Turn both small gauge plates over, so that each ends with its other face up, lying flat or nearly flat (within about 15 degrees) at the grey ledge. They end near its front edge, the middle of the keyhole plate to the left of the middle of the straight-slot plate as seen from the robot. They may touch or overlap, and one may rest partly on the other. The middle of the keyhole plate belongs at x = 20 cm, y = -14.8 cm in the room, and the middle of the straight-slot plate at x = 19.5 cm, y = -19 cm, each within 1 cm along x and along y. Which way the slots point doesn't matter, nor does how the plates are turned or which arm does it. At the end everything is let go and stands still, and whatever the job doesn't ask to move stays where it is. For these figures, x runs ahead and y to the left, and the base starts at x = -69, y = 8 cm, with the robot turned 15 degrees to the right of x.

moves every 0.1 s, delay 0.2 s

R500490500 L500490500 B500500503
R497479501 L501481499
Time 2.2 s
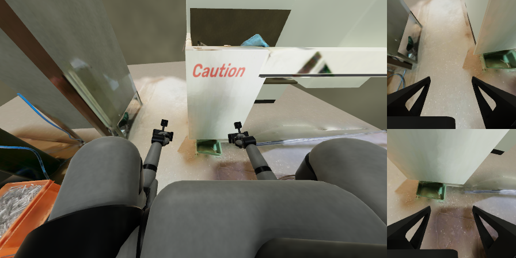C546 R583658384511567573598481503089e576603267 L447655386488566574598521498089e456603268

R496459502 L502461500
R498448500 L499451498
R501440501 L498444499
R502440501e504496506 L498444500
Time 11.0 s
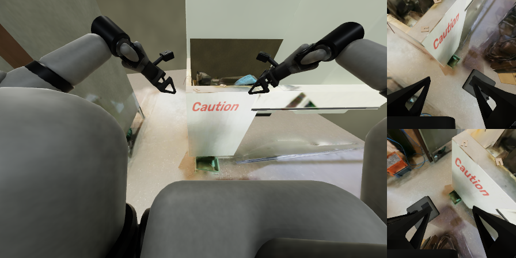C546 R567561377449579535556501583089e614531279 L470561375550578536559500419089e415532281

B519498500
B519498500
B519498500
B519498500
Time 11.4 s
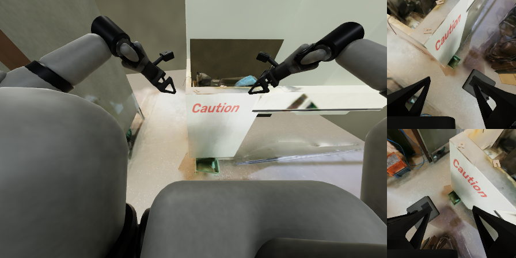C546 R571558377449579535556501583089e618528278 L474558375550578536559500419089e419529281

B519498500
B519498500
B519498500
B519498500
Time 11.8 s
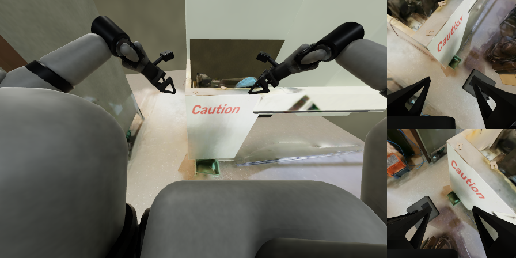C546 R574563377449579535557501582089e619533278 L477563376551578536558500418089e420534283

B519499500
B519499500
B519498500
B519498500
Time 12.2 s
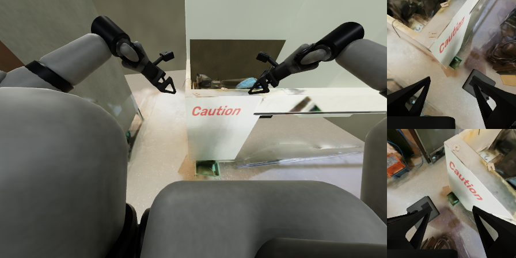C546 R575563375449579535558501582089e621533276 L479563374551578536557500418089e421534281

B518498500
B518498500
B519498500
B519498500
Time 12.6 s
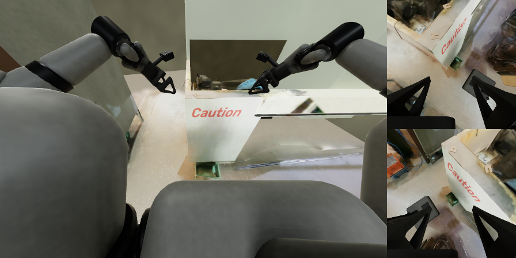C546 R565562376449579535557501582089e611531276 L469562375551578536558500418089e412532281

B519498500
B519498500
B519499500
B519499500
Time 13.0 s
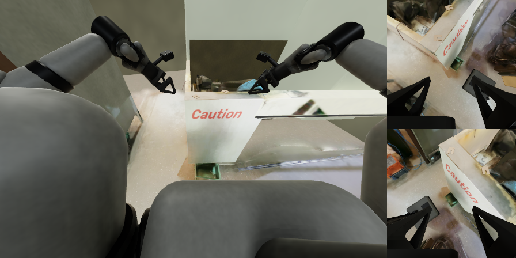C546 R570561374449579535557501582089e616530275 L474561374551578536558500418089e417531280

B519499500
B519498500
B519498500
B519498500
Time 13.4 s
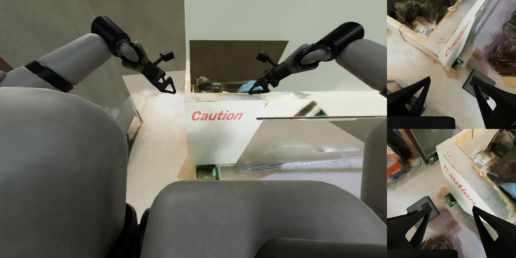C546 R569559376449579535557501582089e615529277 L473559375551578536558500418089e416530282

B519498500
B519498500
B519498500
B519498500
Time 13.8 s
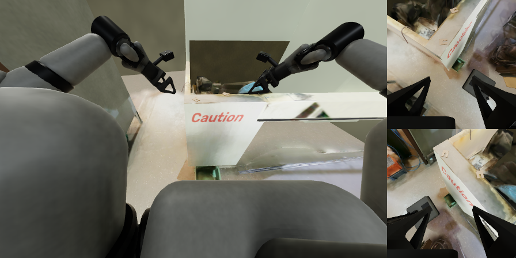C546 R570562376449579535557501582089e616532276 L474562375551578536558500418089e417533282

B519498500
B519498500
B519498500
B519498500
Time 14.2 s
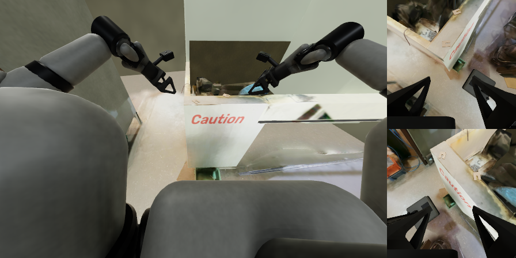C546 R574563377450579536559501581089e618533277 L478563378551578535556500417089e419534286

B519498500
B519499500
B519499500
B519499500
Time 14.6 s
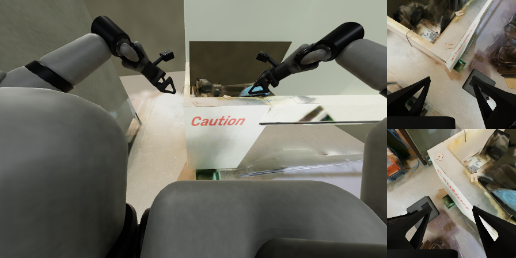C546 R568562374449579535557501582089e614532275 L472562373551578536557500418089e415533280

B519498500
B519498500
B519498500
B519498500
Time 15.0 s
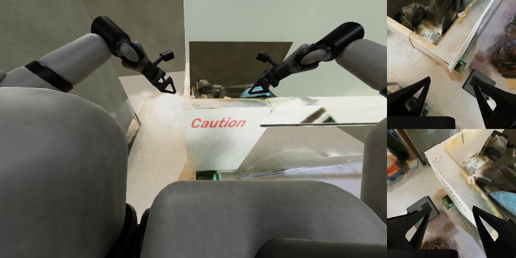C547 R570560374449579535558501582089e616529274 L474559373551578535557500418089e416530280

B518498500
B518498500
B518498500
B519498500
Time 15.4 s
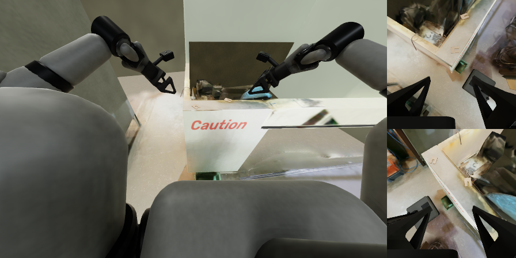C547 R569563373449579536558501581089e614532274 L472563373551578535557500418089e415533281

B519498500
B519498500
B519498500
B519498500
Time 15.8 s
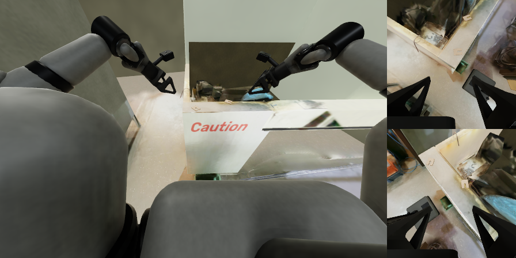C546 R571558381448579534556501583089e618528282 L474558378550578536559500419089e419529284

B519499500
B519499500
B519499500
B519498500
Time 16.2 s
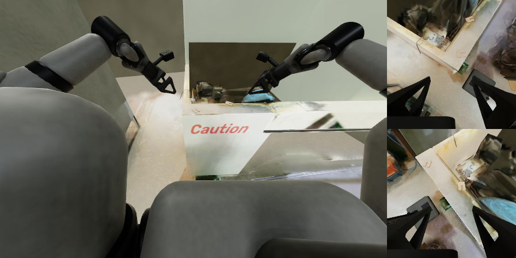C546 R569558377449579535557501582089e615528277 L473558376551578536557500418089e416529283

B519498500
B519498500
B519498500
B519498500
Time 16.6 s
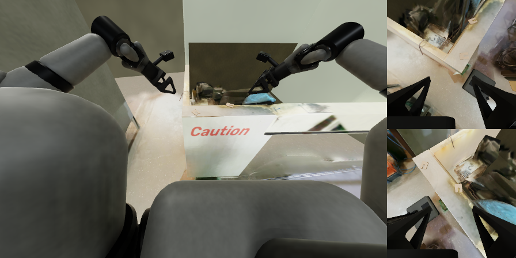C546 R570561377449579535557501582089e616530278 L473560376551578536558500418089e417531282

B519498500
B519498500
B519498500
B519498500
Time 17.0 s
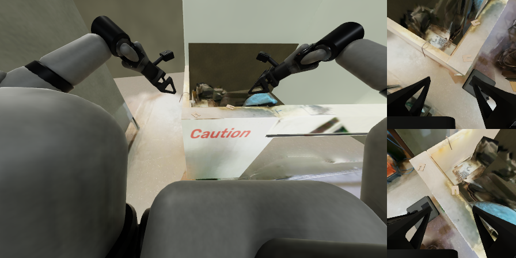C546 R570560376449579536558501581089e615529276 L474560376551578535557500418089e416530283

B519498500
B519498500
B519498500
B519498500
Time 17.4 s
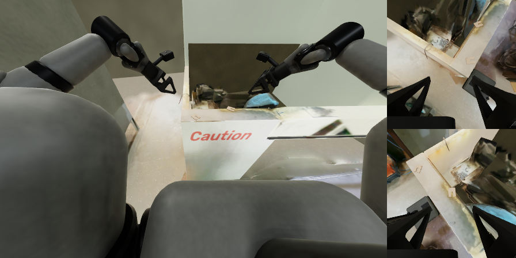C547 R570561374449579535557501582089e616531275 L474561373551578536558500418089e417532280

B519499500
B514499500
B509499500
hold
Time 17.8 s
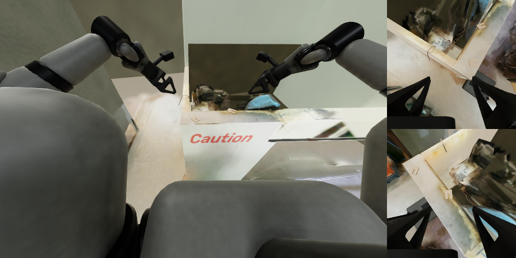C546 R571563374449579535558501582089e616532274 L474562374551578535557500418089e417533280

hold
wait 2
L505499497497499503500
L511499495495499506500
L522503491493499510475
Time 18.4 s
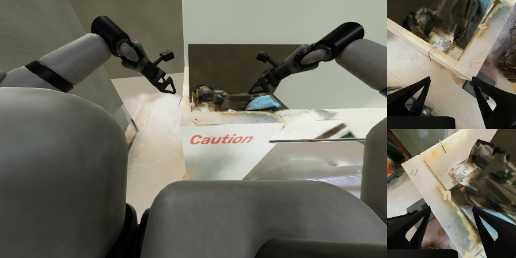C546 R571563373449579535558501582089e616532274 L474563372550579535558500418089e418533280

L530507488491498513475
L523504492494499508487
L521506495496499507500
L517517494494497510500e521492517
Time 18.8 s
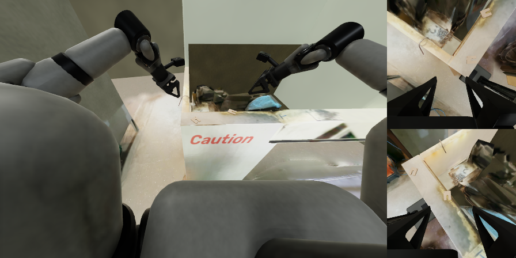C546 R571563373449579535558501582089e616532274 L484567367538589524559497419062e425531288

L522521491492499510500e524492518
L524518490492499509500
L523516493494498511500
L523519491493499510500
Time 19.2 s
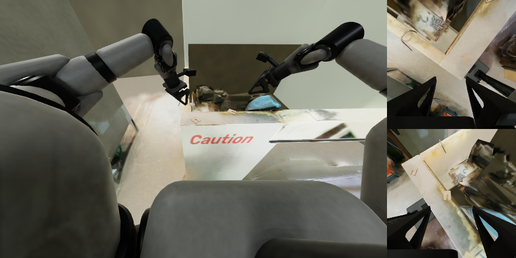C546 R571563373449579535558501582089e616532274 L489575365524596517563498422063e433529295

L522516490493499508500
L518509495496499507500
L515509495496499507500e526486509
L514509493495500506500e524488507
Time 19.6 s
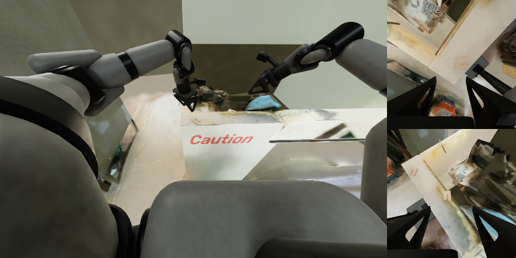C546 R571563373449579535558501582089e616532274 L496583361511599509565499424063e443526300

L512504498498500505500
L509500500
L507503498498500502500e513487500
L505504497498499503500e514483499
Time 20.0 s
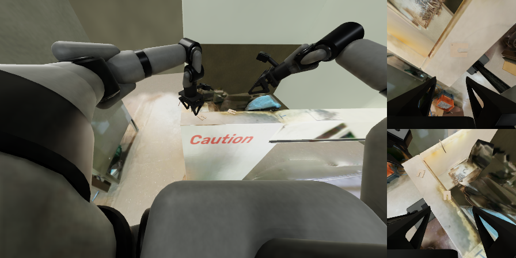C546 R571563373449579535558501582089e616532274 L501587359505600504565499424063e451523303

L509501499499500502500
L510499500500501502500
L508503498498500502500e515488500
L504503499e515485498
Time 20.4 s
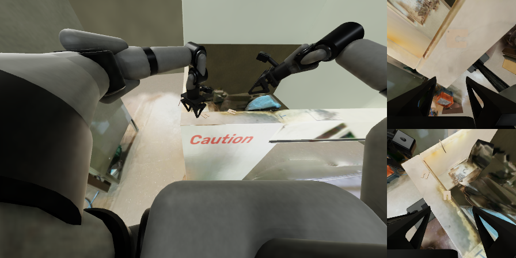C546 R571563373449579535558501582089e616532274 L502589358502600501565499424063e455519303

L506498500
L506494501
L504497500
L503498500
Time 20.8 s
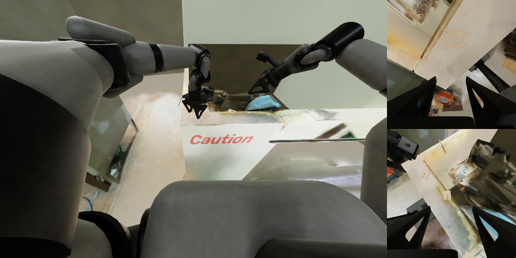C546 R571563373449579535558501582089e616532274 L502590358499600499566500425063e459517303

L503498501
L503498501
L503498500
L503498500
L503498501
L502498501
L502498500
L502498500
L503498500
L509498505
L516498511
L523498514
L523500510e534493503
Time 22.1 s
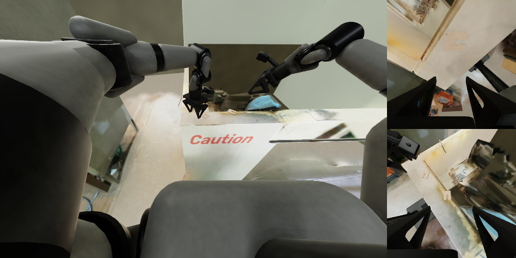C546 R571563373449579535558501582089e616532274 L505590360500600500566500425063e462517303

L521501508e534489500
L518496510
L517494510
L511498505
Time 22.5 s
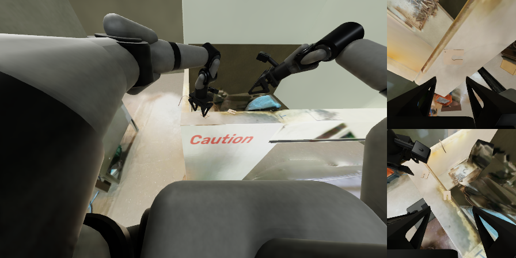C546 R571563373449579535558501582089e616532274 L511591364500600499566499425063e472516304

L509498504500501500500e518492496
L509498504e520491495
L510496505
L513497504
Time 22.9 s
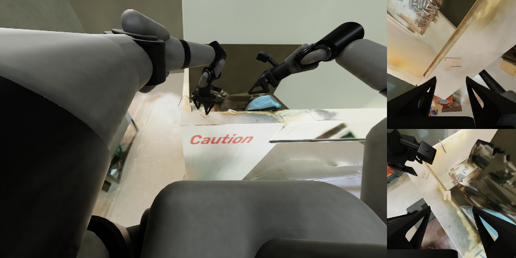C546 R571563373449579535558501582089e616532274 L513591366499600499566500425063e478515304

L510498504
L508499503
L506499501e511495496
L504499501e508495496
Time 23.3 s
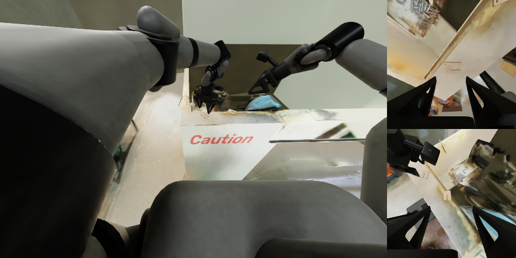C546 R571563373449579535558501582089e616532274 L516590368499600499566500425063e483514303

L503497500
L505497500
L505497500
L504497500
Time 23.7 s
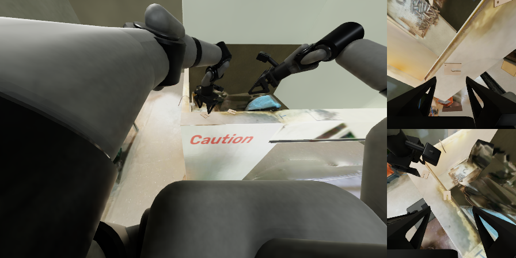C546 R571563373449579535558501582089e616532274 L517591368499600499566500425063e485514303

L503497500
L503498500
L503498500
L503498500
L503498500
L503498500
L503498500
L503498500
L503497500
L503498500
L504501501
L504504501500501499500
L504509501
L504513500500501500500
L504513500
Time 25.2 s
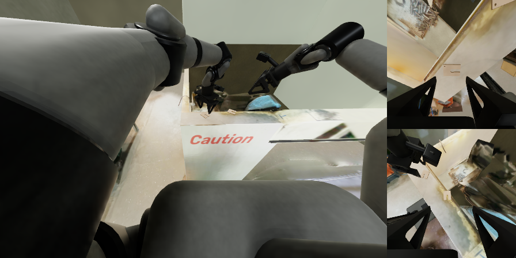C546 R571563373449579535558501582089e616532274 L517592368500600499565499424063e485514303

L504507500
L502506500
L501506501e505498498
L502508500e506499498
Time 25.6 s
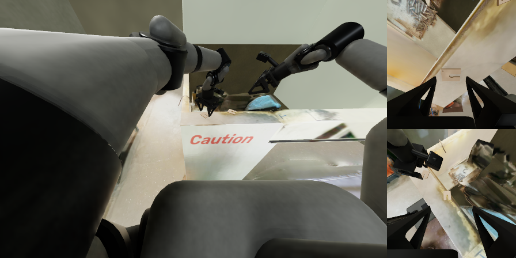C546 R571563373449579535558501582089e616532274 L518595368499600499565500424063e486516304

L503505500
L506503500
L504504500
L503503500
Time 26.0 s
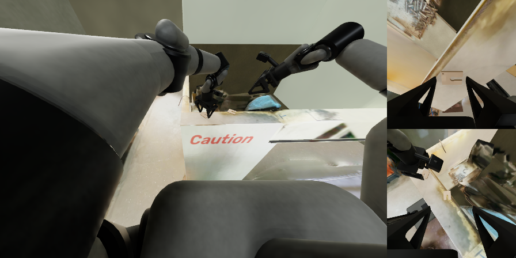C546 R571563373449579535558501582089e616532274 L517598368499600499565500424063e487517303

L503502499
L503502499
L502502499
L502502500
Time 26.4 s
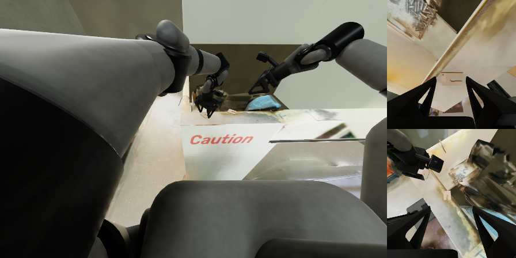C546 R571563373449579535558501582089e616532274 L517599368499600499565500424064e487517304

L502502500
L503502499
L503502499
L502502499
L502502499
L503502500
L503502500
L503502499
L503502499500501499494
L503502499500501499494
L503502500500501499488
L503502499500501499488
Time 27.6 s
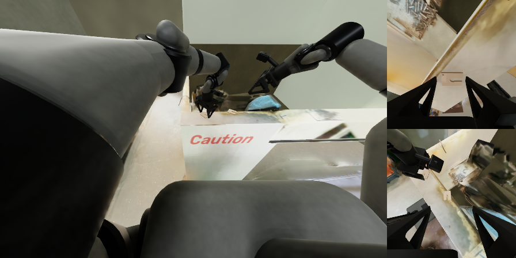C546 R571563373449579535558501582089e616532274 L518599368499600499565500424060e487517304

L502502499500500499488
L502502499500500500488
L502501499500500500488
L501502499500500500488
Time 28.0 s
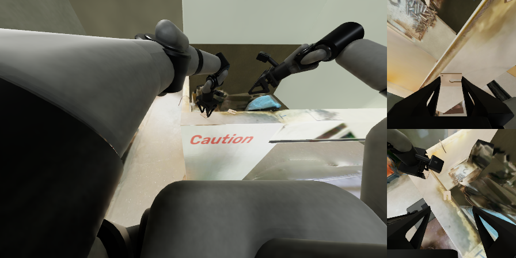C546 R571563373449579535558501582089e616532274 L518599368500600500564500424044e487517304

L501502499500500500494
L502502498499500500494
L502502498499500500494
L502502498499500500504
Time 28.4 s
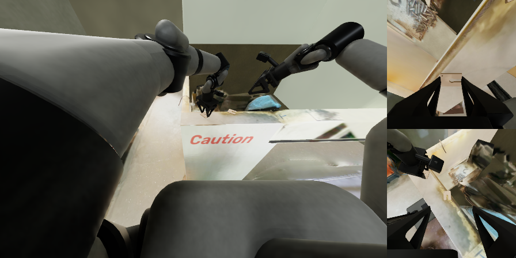C546 R571563373449579535558501582089e616532274 L518599369500600500565500424043e487517304

L502502498
L502502498
L502502498
L502502498
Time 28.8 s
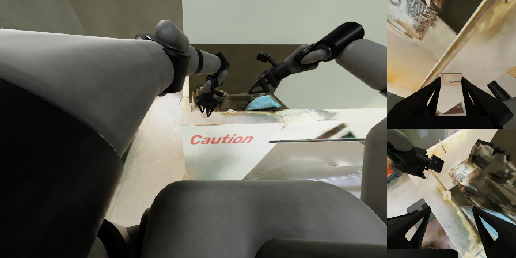C546 R571563373449579535558501582089e616533273 L518599369500600500565500424043e487517303

L502502498
L501502498
L502502498
L502502498
L502502498
L502502498
L502502498
R496500499502498501500 L502494498
R491501498504496502500 L502487498
R481505495508493505500 L500478499500500496500
R477505495511491507500 L498473500501500493500
R475508493510490508464 L494477500500498486500
R477511493510490507464 L493483501500498481500
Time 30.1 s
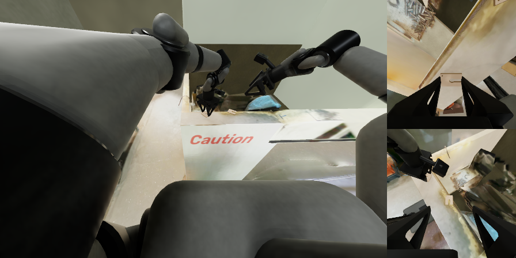C546 R563563372441571538549494587089e618535271 L519594367504600498564496423043e483514303

R475508493511489507478 L491486501500498480500
R475507493511490508500 L489486502501497480500
R475507493510490508500 L492487500500497480500
R475507493510490507500 L492488499499498480500
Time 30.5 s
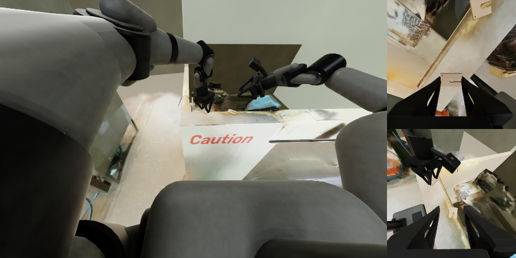C546 R553566370428558539537484592052e620540268 L517589366531595498561479424043e468511301

R474506494511489507500 L493488498499498479500
R473505495512489508500 L494487498500498479500
R471505494512489509500 L493488498500498479500
R472506493511489508500 L493487498499498479500
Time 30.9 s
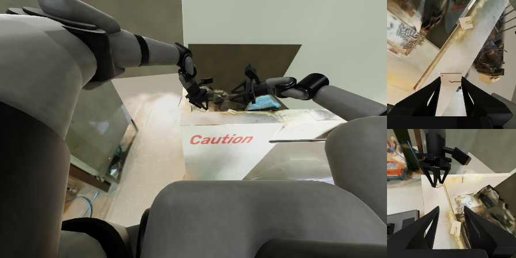C546 R543569367418545535525473593052e619548267 L515585365556583498554461425043e454511297

R472506493511489508500 L493487498499498479500
R472508494511489508500 L494487498499498479500
R471508494511489508500 L495487498499498479500
R472505494510490508500 L496489498499498481500e477515492
